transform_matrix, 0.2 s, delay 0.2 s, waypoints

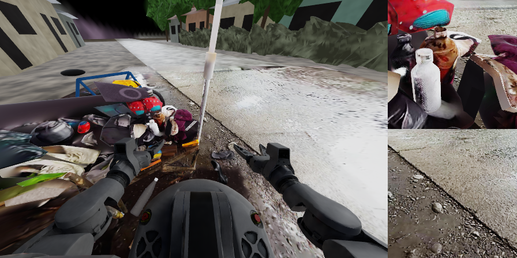R 401 -238 542, 92 3 -39, 2 -100 -2, 119. L 409 248 566, 94 -1 -35, 0 -100 1, 119. Base. Camera 47 25 966, 75 1 -66, 1 -100 0
right matrix: 0.386 0.019 0.922 0.401 -0.014 -1.000 0.026 -0.238 0.923 -0.023 -0.385 0.542; gripper: 0.119
left matrix: 0.350 -0.003 0.937 0.409 0.011 -1.000 -0.008 0.248 0.937 0.014 -0.350 0.566; gripper: 0.119
base: 0.000 0.000 0.000

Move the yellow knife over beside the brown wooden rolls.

right matrix: 0.385 0.019 0.923 0.401 -0.014 -1.000 0.026 -0.238 0.923 -0.023 -0.384 0.543
left matrix: 0.350 -0.004 0.937 0.409 0.011 -1.000 -0.008 0.247 0.937 0.013 -0.350 0.566
base: 0.010 0.002 0.000
